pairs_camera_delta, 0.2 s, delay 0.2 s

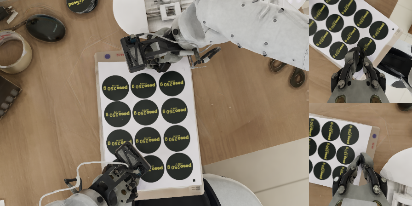R -32 -92 913, -63 32 70, -30 -94 16, 0. L -40 146 871, 50 -33 80, 67 73 -12, 0. Camera 904, 0 -18 -98

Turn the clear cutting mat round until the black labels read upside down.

R: position x=-31 y=+14 z=+1 rotation rx=-0.7 ry=-0.2 rz=-0.4 | L: position x=+2 y=+4 z=+3 rotation rx=-0.7 ry=-0.8 rz=-2.5
